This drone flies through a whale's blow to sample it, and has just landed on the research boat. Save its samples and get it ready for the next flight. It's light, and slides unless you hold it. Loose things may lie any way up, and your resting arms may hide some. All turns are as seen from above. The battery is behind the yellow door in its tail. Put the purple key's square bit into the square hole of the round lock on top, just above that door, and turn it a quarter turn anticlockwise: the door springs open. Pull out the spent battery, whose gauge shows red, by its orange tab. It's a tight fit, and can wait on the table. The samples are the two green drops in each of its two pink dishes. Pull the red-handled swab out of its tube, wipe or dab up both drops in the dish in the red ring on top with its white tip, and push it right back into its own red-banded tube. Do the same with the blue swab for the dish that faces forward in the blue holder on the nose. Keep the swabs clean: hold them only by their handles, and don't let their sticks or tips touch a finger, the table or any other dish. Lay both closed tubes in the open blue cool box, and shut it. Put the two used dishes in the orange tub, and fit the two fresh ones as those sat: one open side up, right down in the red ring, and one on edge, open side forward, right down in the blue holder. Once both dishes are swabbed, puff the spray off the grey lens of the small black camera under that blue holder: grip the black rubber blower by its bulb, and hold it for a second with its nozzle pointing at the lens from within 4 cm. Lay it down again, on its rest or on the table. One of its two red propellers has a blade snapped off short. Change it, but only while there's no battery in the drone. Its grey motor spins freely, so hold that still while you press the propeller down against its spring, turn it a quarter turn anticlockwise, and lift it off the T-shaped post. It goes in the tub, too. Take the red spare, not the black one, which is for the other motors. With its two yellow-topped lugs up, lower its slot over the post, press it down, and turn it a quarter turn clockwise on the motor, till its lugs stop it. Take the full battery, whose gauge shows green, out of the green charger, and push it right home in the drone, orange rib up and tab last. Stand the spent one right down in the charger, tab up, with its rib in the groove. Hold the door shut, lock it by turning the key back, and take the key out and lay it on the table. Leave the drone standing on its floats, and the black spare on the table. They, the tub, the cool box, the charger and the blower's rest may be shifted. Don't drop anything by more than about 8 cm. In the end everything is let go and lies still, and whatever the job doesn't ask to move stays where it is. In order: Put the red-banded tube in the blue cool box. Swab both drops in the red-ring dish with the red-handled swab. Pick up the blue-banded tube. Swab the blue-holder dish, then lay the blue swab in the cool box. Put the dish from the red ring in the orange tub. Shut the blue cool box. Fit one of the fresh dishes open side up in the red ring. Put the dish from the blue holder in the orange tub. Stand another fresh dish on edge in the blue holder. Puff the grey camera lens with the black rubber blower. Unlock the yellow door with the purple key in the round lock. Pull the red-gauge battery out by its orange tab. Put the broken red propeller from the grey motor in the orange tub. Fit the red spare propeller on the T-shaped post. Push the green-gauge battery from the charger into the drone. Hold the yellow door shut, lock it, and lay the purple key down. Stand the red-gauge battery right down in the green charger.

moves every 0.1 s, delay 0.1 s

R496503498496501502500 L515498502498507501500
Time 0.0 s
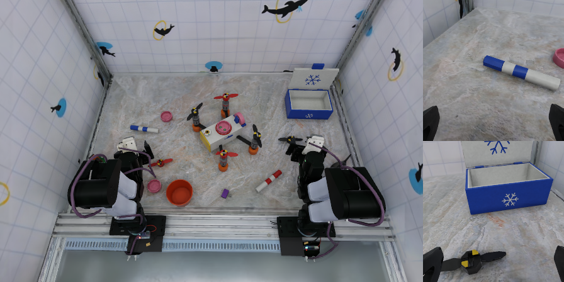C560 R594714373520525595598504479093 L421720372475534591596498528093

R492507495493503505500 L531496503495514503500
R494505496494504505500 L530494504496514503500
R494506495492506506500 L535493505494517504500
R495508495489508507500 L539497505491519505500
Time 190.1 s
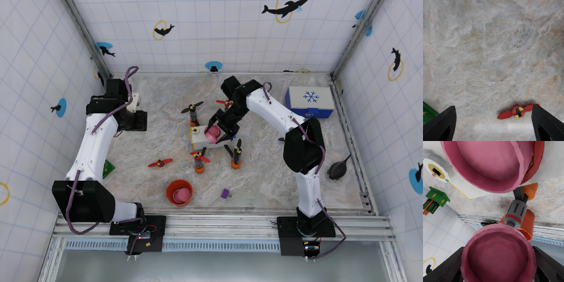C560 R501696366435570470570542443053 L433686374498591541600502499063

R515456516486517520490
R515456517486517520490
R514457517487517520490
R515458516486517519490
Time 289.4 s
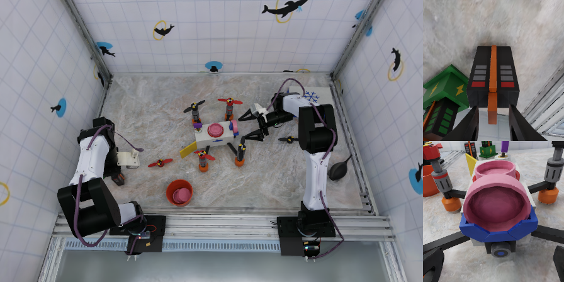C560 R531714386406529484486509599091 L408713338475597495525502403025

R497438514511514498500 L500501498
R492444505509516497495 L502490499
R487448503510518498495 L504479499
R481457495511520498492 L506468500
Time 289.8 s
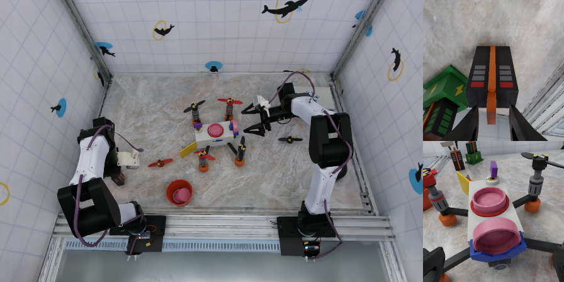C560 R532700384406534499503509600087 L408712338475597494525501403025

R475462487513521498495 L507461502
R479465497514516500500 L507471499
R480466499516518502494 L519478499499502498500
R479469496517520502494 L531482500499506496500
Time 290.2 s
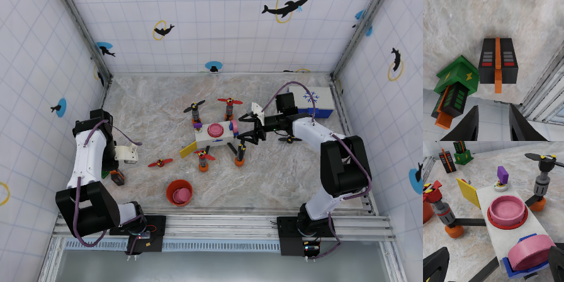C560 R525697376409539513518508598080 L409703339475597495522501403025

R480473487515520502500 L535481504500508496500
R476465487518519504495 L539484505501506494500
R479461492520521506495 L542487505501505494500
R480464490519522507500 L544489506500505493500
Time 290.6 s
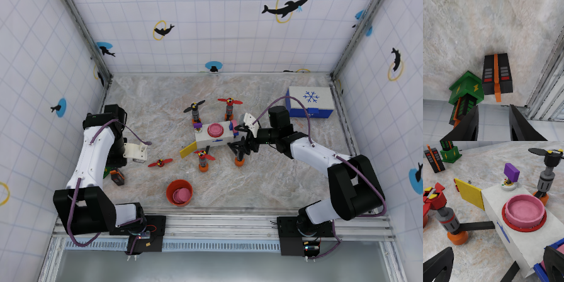C560 R520699366413543525530505595074 L420699341477597498509500400025

R482463490518522508494 L545490507500504493507
R483460493518523510494 L545491507500503493507
R485458495518523511500 L544491506500503494500
R487459494518522512494 L545491506500503494500
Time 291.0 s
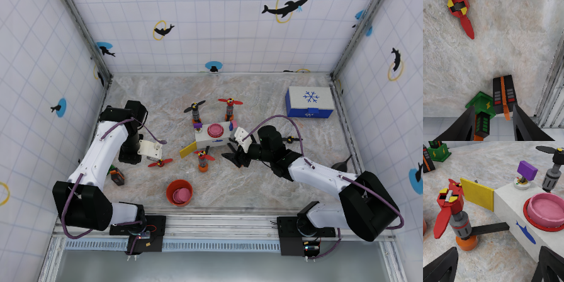C560 R513700356420544540544498590067 L434697344481598501497500400032

R488460491517522513494 L546490507500503493500
R490459493516522514500 L545491507500503493500
R491463490514521515494 L545491506500503493507
R493466490513521516495 L546491505500504494507
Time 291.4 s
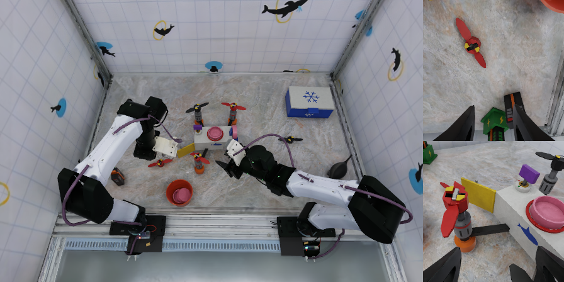C560 R508701348428540557558488581060 L449695347486599503486501401035

R495469488512520517500 L546491505500504494500
R496476487511521517494 L546492505500504493500
R496482487510522517494 L546492505499504493500
R497488486508521517500 L545492505499504493500
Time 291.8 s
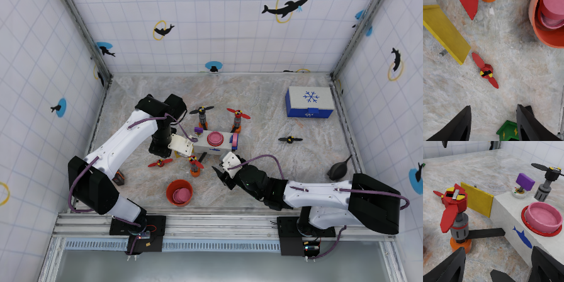C560 R505700342436530571570484570052 L463694350491599504475502403038

R498498486506521516500 L547493505499504494506
R499509485504521515500 L547494504499504494506
R499519484503520513500 L547494503499505494500
R494531488500517510500 L545498502498506494500
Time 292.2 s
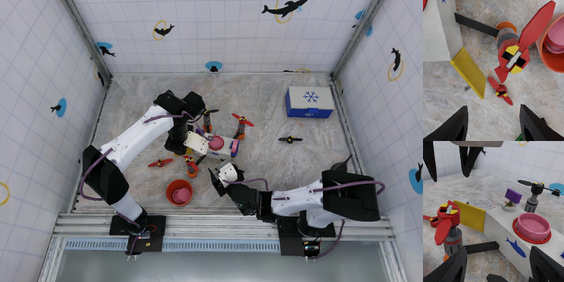C560 R503697339451512586586490550052 L478693352495600505466503406043

R490542491498514507500 L542500501497507495500
R487553491496509502500 L537502501496506496500
R487560490495502496500 L529501500497505496500
R500500500500500500500 L500500500500500500500
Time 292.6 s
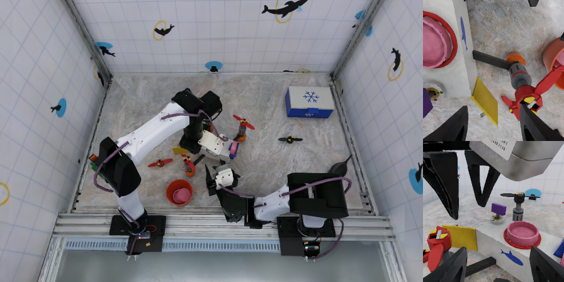C560 R502695340465503594594501535052 L488694353497600504459502409043

R500500500500500500500 L500500500500500500500
R502506497499495493500
R502508496499495493500 L501497501
R502506498499497496500 L500497501
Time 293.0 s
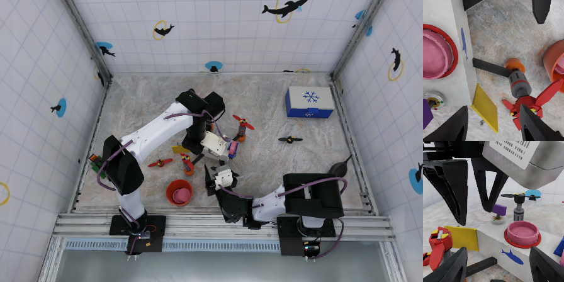C560 R501695340466501594594503534052 L489695353497600503458501409043

R502505498499498497500 L500497501
R502505498499498497500 L501497501
R502505498499499497500 L500497501
R502505498 L500497501
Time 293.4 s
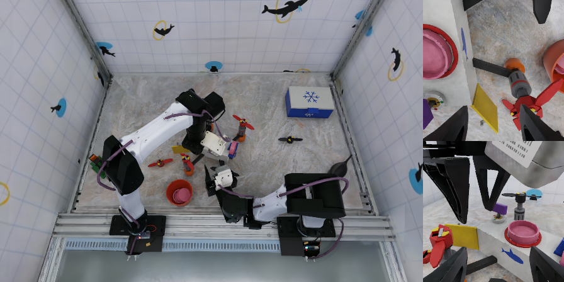C560 R501695339465502594594502535052 L489695353497600503458501409043

R502497498 L502492502500500498500
R501490499 L504486503499499496500
R502483497 L515491512497499490518
R501476496 L524502519493498485518
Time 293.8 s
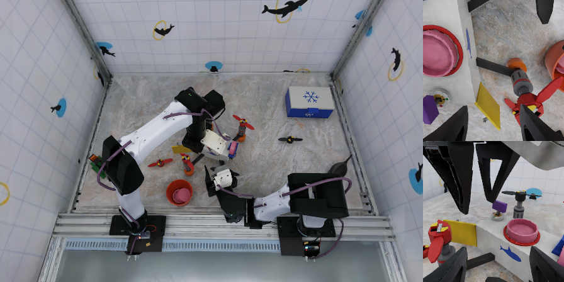C560 R502696339465505593593495535052 L490691354501600505458505409052

R500474497500500505500 L520510515492498488509
R499470494500500508500 L525513516492499487524
R499468493501500510500 L529509516495500485524
R498464491501500511500 L532507519496499484512
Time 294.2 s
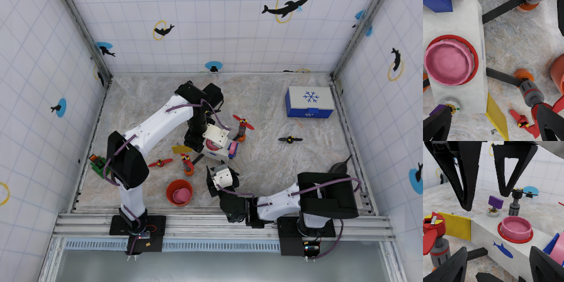C560 R503696339465508593593490536052 L494694358509600497461500408084

R498465491501500512500 L526507517497499486500
R498468494501501512500 L524506515497499487508
R498470496501502512500 L522505513497499487508
R498470497501502512500 L521505514497499488505
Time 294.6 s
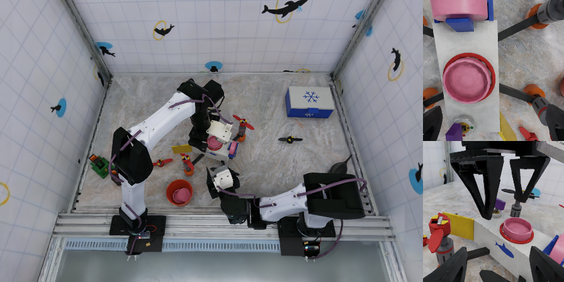C560 R503695337464508593592489537052 L499696361518598493462501408091

R498470497501502512500 L520505513498499489500
R498469498501502513500 L519505513498499490500
R499473498500502512500 L518504512498499490500
R501482499500502508500 L518504512498499490500
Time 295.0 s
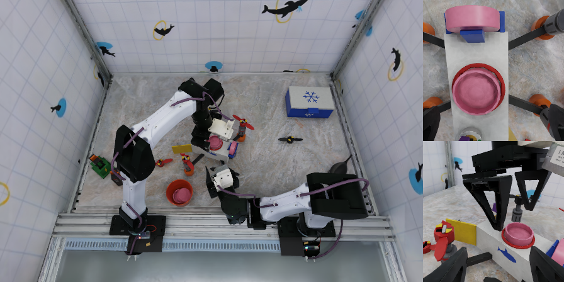C560 R502689337464506593593495536052 L502698363523597491462500407091

R501491500500501505500 L516504512498499490500
R500497500 L514503510499500492500
L512501509500500493500
L511501508500500494500
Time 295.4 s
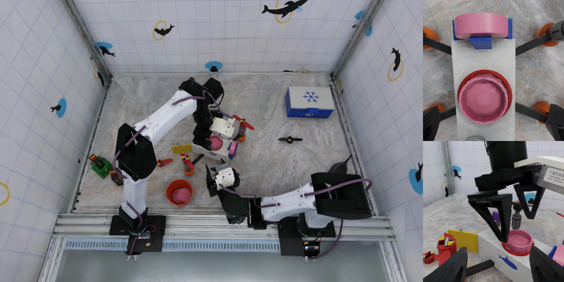C560 R503687337465504594594498535052 L503698364526596490463500407091

L510501507500500494500
L510501507500499495500
L509501507500499495500
L508501506500499496500
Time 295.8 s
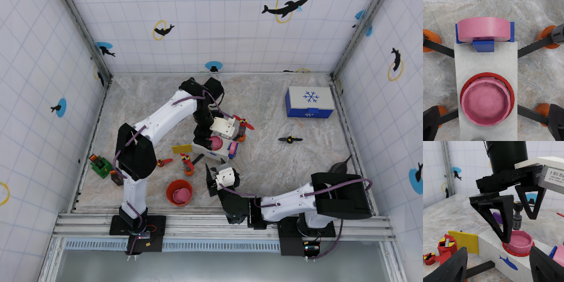C560 R503687337465504594594499535052 L504698365528595490462501407091

L505500504500499497500
L503499502
hold
hold
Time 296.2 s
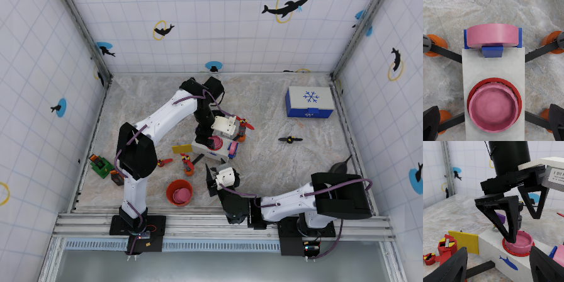C560 R503687337465504594594499535052 L506699366531594490463503407091

hold
hold
L504512501
L508523502
L508524501500500500500
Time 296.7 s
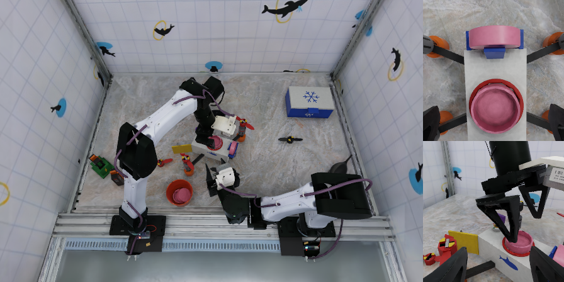C560 R503687337465504594594499535052 L507699367533594491463504407091

L507529497
L507527495
L507522494
L507520492
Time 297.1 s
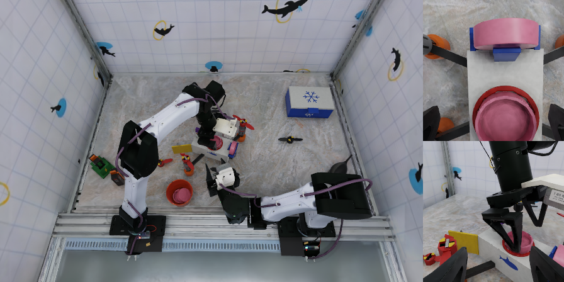C560 R503687337465504594594499535052 L508705368533594492463505407091

L507519491
L506520490
L505518490498500502500
L504516491498500502500
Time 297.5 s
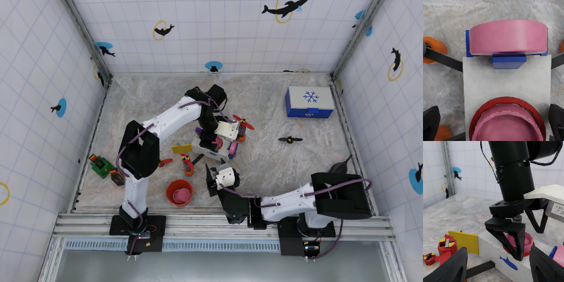C560 R503687337465504594594499535052 L509709368533594492464505407091

L503519489497500503500
L503522488497500503500
L502524486496500504500
L502524487496500504500
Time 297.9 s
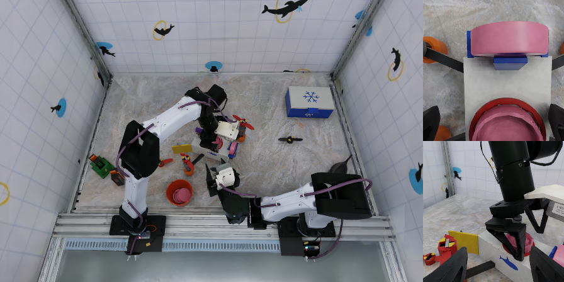C560 R503687337465504594594499535052 L509709368534594492465505407091

L502524487496501504500
L502524487496501504500
L501524487496501504500
L501524487497501504500
L501524487497501505500
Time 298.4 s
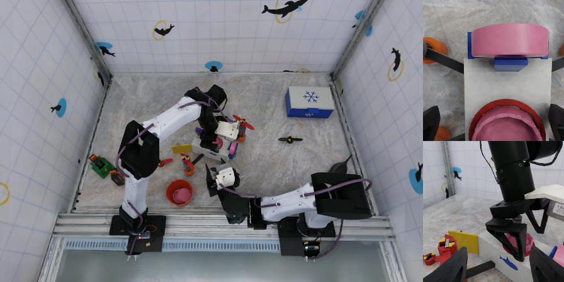C560 R503687337465504594594499535052 L510709368534594492465505406091

L501524487497502505500
L501524487496502505500
L501524487496502505500
L501524487496502505500
L501524487496502505500
L501524487497502505500
L501524487496502505500
L500500500500500500500
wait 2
L502501498
L501497498
L500492497
L499492495499502502500
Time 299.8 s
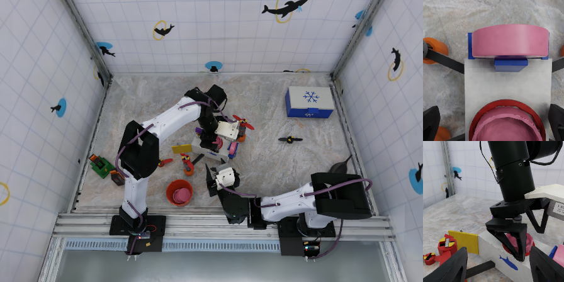C560 R503687337465504594594499535052 L510708368535593493465506406092

L496494492498502503500
L492498487496503505500
L490502486495502506500
L492502488496502505500
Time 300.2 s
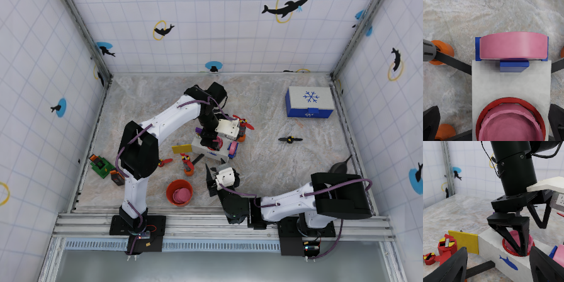C560 R503687337465504594594499535052 L510706368535593493465506406092

L494501491498502504500
L495501492498502503500
L495502493498502503500
L495502493498502503500
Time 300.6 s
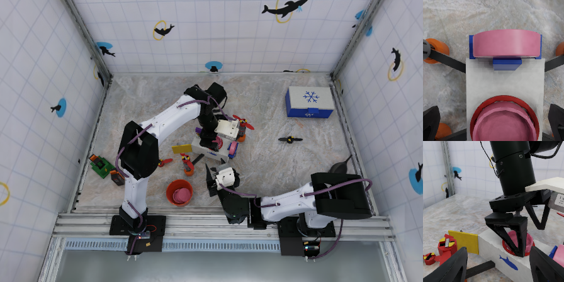C560 R503687337465504594594499535052 L509706367534594491465504406092

L496501494499502503500
L497501496
L498501497
hold
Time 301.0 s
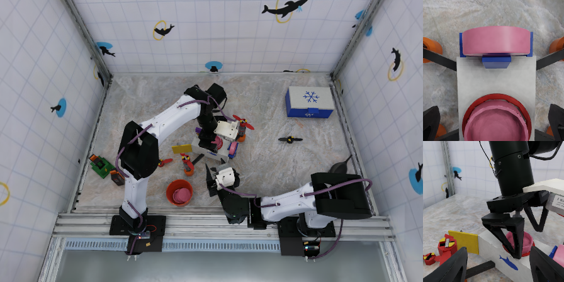C560 R503687337465504594594499535052 L508706365532594489464502407092

hold
hold
hold
hold
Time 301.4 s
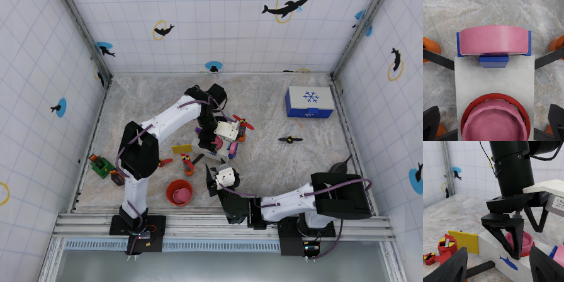C560 R503687337465504594594499535052 L508706365531594489463502407092

L501504499
L503508499
L504512498
L504516499
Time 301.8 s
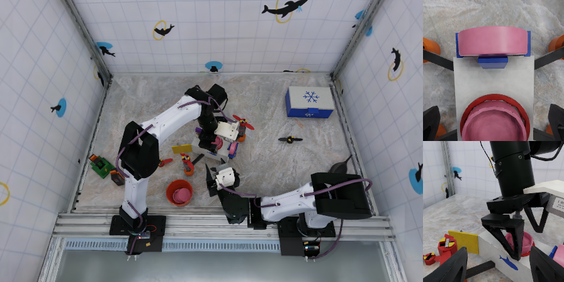C560 R502687337465504594594499535052 L509707365531595489463501407092

L505517500
L505516502
L506514503
L506514503
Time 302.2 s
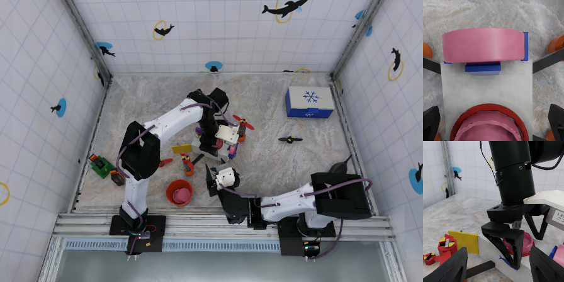C560 R502687337465504594594499535052 L509710364530595489461501408092

L506515503
L505517502
L504514503
L503511503
